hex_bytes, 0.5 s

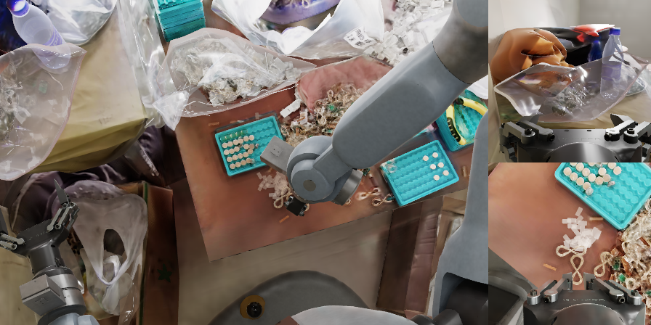R 111 1088 189, 0 100 1, 56 -1 83, 16. L -384 964 185, -42 28 86, 90 1 43, 103. Camera 1117, 0 97 24, 100 0 0

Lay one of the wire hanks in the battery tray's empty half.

80A7FD89B800800800D71800800800800800800000
